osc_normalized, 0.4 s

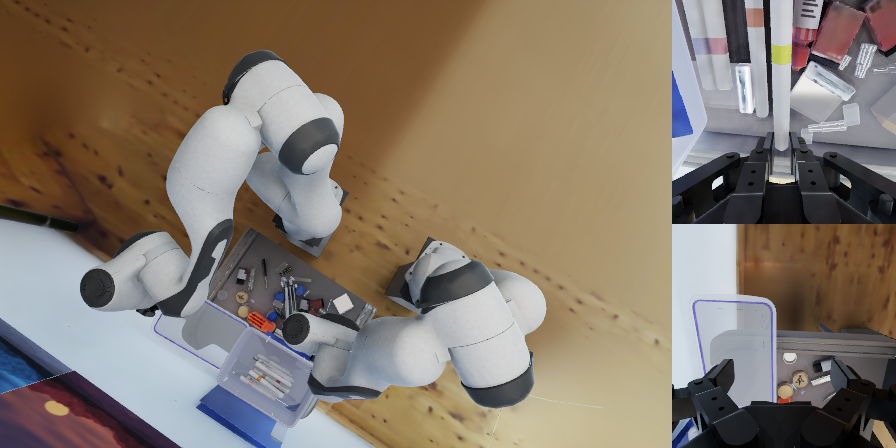R 347 -400 225, 0 0 -100, -100 1 0, 85. L 291 32 50, 9 31 -95, -100 1 -9, 13. Camera 139 -35 1259, -14 -8 -99, -49 87 0

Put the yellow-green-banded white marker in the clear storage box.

[0.000, 0.000, 0.000, 0.000, 0.000, 0.000, -1.00, 0.018, -0.140, 0.358, -0.010, -0.113, 0.065, 1.00]
